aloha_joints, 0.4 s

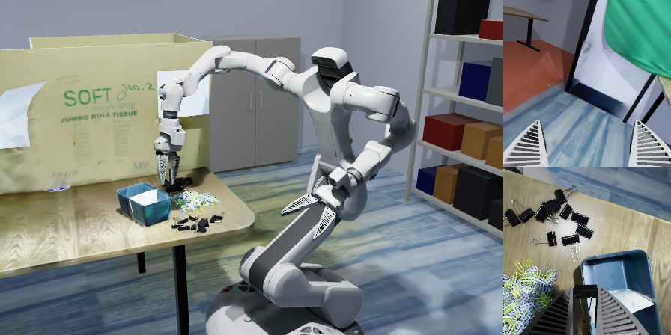R joints 69 -76 -149 -116 22 -31 58, 348 -333 144, 18 12 -98, 98 -3 18, 29. L joints 141 -18 -9 -167 -16 31 -11, 212 266 156, 93 2 -37, 14 -94 30, 119. Base. Camera 1108 1216 816, -56 -75 -34, -80 60 0
[2.460, -0.321, -0.156, -2.906, -0.277, 0.533, -0.190, 0.99, 1.206, -1.330, -2.595, -2.032, 0.387, -0.544, 1.019, 0.24, 0.000, 0.000, 0.000]

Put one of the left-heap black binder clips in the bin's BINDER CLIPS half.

[2.460, -0.321, -0.156, -2.906, -0.277, 0.533, -0.190, 0.99, 1.016, -1.216, -2.523, -1.495, 0.354, 0.029, 1.024, 0.11, 0.000, 0.000, 0.000]
